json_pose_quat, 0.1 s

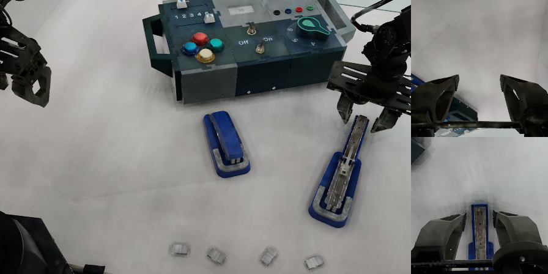R 367 -183 29, 13 -6 -99, -38 -93 1, 40. L 253 338 163, 17 -5 -98, 33 94 2, 68. Camera -104 37 567, 60 7 -80, 11 -99 0
{"right": {"position": [0.367, -0.183, 0.029], "rotation": [0.017, 0.979, -0.192, 0.068], "gripper": 0.040}, "left": {"position": [0.253, 0.338, 0.163], "rotation": [0.090, 0.169, 0.981, -0.008], "gripper": 0.068}}

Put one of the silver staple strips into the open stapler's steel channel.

{"right": {"position": [0.368, -0.183, 0.044], "rotation": [0.016, 0.979, -0.190, 0.070]}, "left": {"rotation": [0.090, 0.170, 0.981, -0.007]}}
